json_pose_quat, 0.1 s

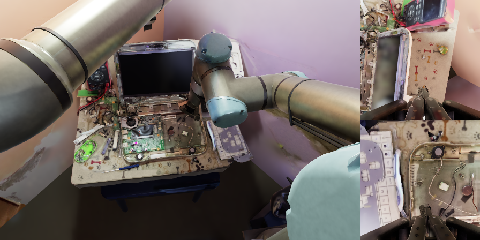R 431 -153 53, 0 0 -100, 0 100 0, 2. L 661 -21 218, -1 0 -100, 99 12 -1, 0. Camera 71 6 767, 44 -13 -89, -14 -99 8
{"right": {"position": [0.431, -0.153, 0.053], "rotation": [0.002, 0.000, -1.000, 0.001], "gripper": 0.002}, "left": {"position": [0.661, -0.021, 0.218], "rotation": [0.003, -0.663, -0.749, 0.001], "gripper": 0.000}}

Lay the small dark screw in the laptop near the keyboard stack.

{"right": {"position": [0.431, -0.153, 0.049], "rotation": [0.001, -0.001, -1.000, 0.002], "gripper": 0.000}, "left": {"position": [0.661, -0.020, 0.218]}}
